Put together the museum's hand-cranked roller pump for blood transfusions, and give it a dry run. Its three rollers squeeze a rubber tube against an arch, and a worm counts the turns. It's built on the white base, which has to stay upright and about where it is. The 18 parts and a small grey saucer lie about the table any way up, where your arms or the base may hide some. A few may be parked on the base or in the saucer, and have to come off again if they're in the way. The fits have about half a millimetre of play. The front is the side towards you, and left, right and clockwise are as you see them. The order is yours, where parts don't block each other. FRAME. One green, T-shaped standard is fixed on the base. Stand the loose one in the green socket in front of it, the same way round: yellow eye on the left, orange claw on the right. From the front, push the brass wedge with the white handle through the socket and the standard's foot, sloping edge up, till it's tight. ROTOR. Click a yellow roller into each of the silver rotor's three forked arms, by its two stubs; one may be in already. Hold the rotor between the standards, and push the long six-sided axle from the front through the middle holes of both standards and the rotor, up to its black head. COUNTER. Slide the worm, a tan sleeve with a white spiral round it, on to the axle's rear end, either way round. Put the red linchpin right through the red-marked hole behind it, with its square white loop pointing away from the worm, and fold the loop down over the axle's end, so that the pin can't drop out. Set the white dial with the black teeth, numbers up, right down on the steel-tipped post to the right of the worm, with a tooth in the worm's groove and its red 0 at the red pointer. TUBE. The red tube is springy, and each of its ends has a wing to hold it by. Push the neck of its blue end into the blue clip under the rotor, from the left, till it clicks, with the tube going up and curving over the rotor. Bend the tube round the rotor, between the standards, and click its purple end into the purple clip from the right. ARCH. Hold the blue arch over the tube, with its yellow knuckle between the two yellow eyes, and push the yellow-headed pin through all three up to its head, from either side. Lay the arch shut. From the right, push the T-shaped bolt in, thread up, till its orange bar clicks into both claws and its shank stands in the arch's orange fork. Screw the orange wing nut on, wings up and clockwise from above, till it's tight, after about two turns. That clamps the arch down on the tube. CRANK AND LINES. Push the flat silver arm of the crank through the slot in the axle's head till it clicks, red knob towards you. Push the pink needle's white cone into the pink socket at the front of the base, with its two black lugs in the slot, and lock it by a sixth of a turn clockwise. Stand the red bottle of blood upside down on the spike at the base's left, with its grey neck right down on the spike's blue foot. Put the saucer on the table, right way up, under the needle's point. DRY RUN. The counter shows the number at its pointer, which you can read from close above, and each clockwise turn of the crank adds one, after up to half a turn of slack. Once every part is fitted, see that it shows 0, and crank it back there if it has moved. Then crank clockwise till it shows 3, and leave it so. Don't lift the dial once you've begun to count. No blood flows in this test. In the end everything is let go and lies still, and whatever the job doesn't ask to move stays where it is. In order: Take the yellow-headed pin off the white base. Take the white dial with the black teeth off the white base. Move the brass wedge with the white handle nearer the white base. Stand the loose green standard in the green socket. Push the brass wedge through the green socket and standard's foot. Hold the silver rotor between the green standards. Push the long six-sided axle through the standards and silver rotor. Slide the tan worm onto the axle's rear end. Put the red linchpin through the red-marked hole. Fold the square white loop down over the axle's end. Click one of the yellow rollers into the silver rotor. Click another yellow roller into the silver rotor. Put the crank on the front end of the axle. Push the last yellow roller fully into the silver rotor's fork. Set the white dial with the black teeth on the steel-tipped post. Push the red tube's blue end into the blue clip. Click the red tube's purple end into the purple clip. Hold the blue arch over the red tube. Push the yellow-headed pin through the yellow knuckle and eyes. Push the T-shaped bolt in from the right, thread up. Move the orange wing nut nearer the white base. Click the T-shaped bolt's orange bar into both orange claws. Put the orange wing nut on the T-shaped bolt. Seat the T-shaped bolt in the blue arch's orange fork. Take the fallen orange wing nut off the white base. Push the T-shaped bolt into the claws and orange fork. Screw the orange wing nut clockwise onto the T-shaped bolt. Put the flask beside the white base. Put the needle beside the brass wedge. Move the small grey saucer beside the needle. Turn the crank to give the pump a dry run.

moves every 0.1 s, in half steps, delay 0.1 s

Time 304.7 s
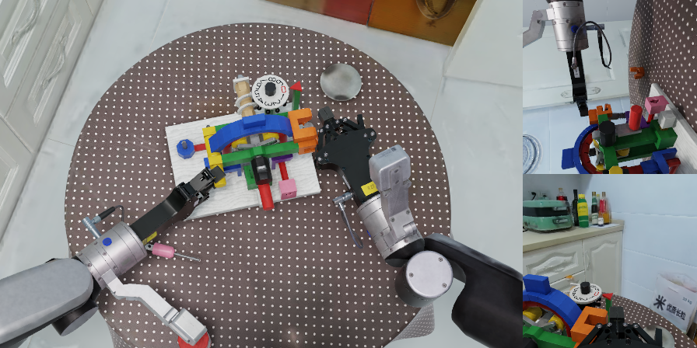C571 R517726356454501589589500546000e604688256 L482736335574513566485599498016e379685253

R490494499
R494496500
R498496502
R498496502
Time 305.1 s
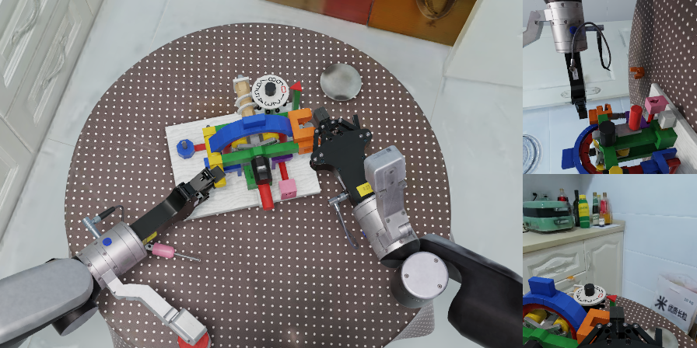C571 R516726356454500589589500546000e603689256 L482736335574513566485599498016e379685253

R498498500
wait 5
R522500493498488496500
R547504483494478494500
R561514484493476492500
R545524483493474492500
R529536486493472492500
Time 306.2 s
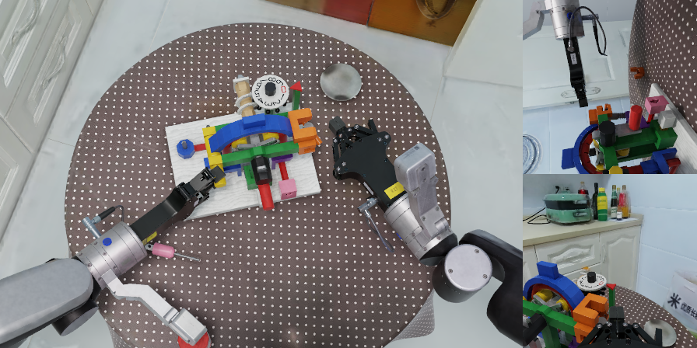C571 R522728352440505580580500560000e609683252 L482736335574513566485599498016e379685253

R519540489493470492500
R512526495496482494500
R510520497498484496500
R503526490498480496500
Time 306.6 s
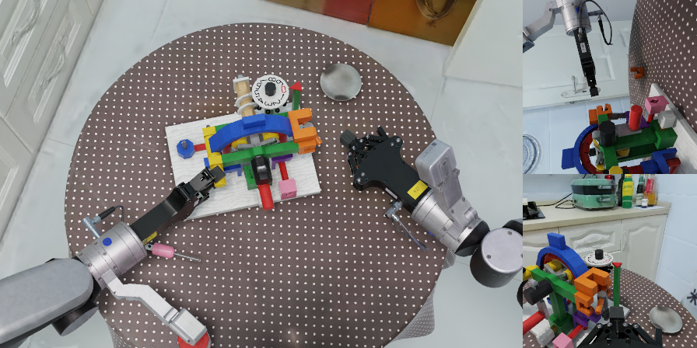C571 R525734349427511567568499573000e610681252 L482736335574513566485599498016e379685253

R508528495498482494500
R502514498498490496500
R504510500498492498500
R502514494498488498500
